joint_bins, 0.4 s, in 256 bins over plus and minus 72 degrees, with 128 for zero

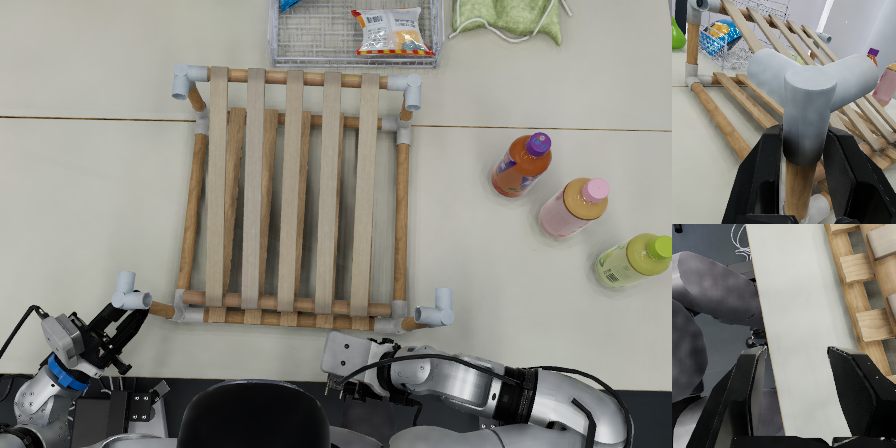R joints -31 -79 51 -59 57 41 6, 118 -54 69, 9 65 -76, 98 -21 -6, 36. L joints 11 82 -52 -2 -98 -66 -53, 196 209 110, 75 -66 4, -64 -72 26, 21. Camera 75 -54 947, 26 0 -96, 1 -100 0

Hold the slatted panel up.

66 157 147 141 178 166 86 114 129 128 130 128 129 129 128 47
